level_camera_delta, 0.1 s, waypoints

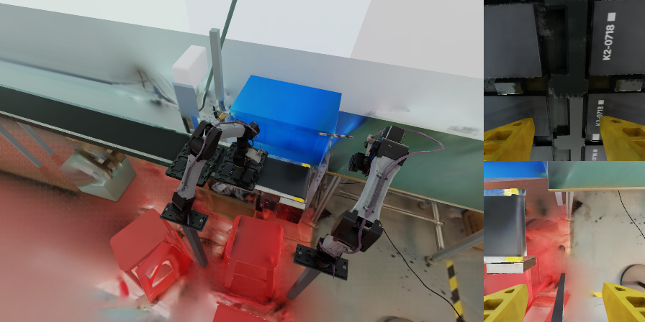R 450 716 531, 13 90 43, 95 1 -31, 58. L 3 994 793, 0 100 1, -36 1 -93, 52. Camera 1023, 0 78 62, 100 0 0

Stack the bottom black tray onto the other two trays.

R500500500500500500501 L499506499499501501499
